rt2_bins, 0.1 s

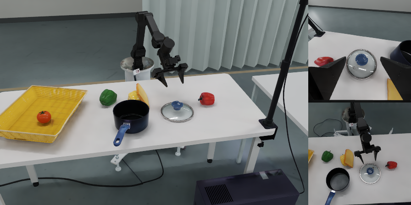R 520 127 149, 77 19 -60, 24 -97 0, 86. Camera 1706 -176 840, -82 14 -55, 16 99 1

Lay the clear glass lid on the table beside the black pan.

1 128 128 128 128 128 128 1
